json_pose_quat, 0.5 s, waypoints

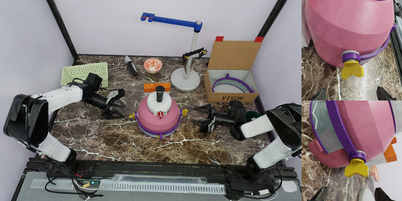R 249 -165 92, 28 93 -23, 49 7 87, 64. L 241 184 119, -8 -82 -56, -96 -10 27, 65. Camera -198 36 863, 56 2 -83, 4 -100 0
{"right": {"position": [0.249, -0.165, 0.092], "rotation": [0.053, -0.293, -0.728, -0.618], "gripper": 0.064}, "left": {"position": [0.241, 0.184, 0.119], "rotation": [0.394, 0.697, -0.543, 0.253], "gripper": 0.065}}

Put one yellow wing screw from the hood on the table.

{"right": {"position": [0.254, -0.160, 0.101], "rotation": [0.055, -0.287, -0.723, -0.626]}, "left": {"rotation": [0.393, 0.697, -0.544, 0.253], "gripper": 0.066}}
